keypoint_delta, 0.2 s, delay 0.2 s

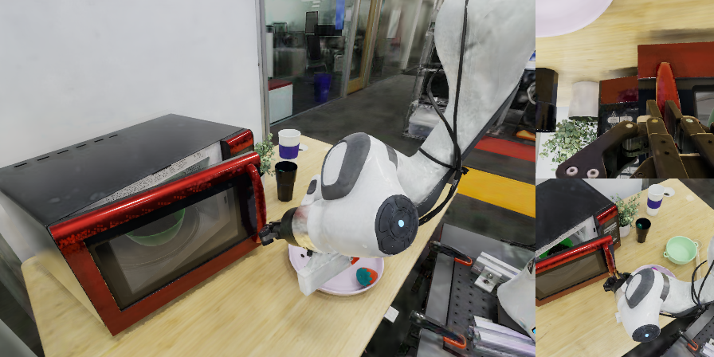R 5 419 454, -43 63 65, -83 2 -56, 12. Camera 554, 0 53 85, 100 0 0

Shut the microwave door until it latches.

R460506537502505498495504492
